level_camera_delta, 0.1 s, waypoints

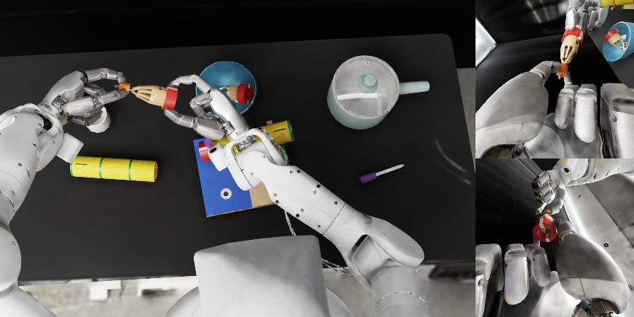R -135 1023 401, -99 -12 9, -7 -13 -99, 45, tips -59 -64 200, -56 -121 200, -30 -76 98, -10 -80 92, 9 -86 81. L -225 983 413, 99 12 11, -16 63 76, 14, tips -42 85 189, -43 109 191, -25 80 96, -5 82 91, 13 87 82. Camera 1283, 0 96 26, 100 0 0

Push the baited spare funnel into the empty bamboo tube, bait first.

R501501500500500500491m500500500 L500500500500500501539t492484506i495515504m500500500
